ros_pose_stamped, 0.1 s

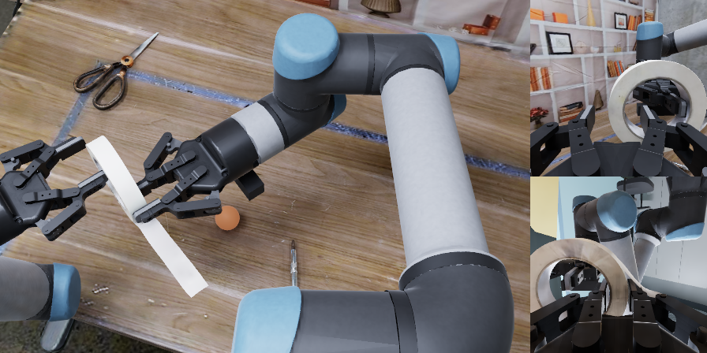R 415 218 280, -79 61 0, -61 -79 0, 21. L 445 312 277, 79 -62 1, -62 -79 -1, 52. Camera 121 -35 1043, 44 13 -89, 29 -96 0
right_pose: {position: {x: 0.4147, y: 0.2177, z: 0.2802}, orientation: {x: -0.669, y: 0.231, z: 0.669, w: 0.228}}
right_gripper: {position: 0.0208}
left_pose: {position: {x: 0.4453, y: 0.3119, z: 0.2774}, orientation: {x: 0.665, y: -0.232, z: 0.672, w: 0.230}}
left_gripper: {position: 0.0523}

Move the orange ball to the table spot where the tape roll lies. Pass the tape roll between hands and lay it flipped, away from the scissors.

right_pose: {position: {x: 0.4333, y: 0.2029, z: 0.2934}, orientation: {x: -0.668, y: 0.232, z: 0.670, w: 0.227}}
right_gripper: {position: 0.0001}
left_pose: {position: {x: 0.4296, y: 0.3237, z: 0.2945}, orientation: {x: 0.666, y: -0.231, z: 0.671, w: 0.230}}
